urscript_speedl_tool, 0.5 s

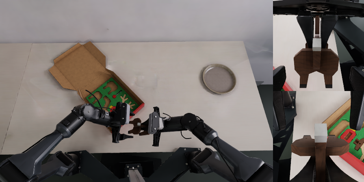R 26 770 135, -79 61 3, 6 4 100, 10. L -24 740 137, 71 70 -8, -6 -4 -100, 90. Camera 956, 0 93 37, 100 0 0

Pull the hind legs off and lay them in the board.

speedl(in_tool([0.000, 0.000, 0.000, 0.00, 0.00, 0.00]), a=5) # right
rq_move(255) # right
speedl(in_tool([0.002, -0.001, 0.030, 0.00, 0.02, 0.00]), a=5) # left
rq_move(40) # left
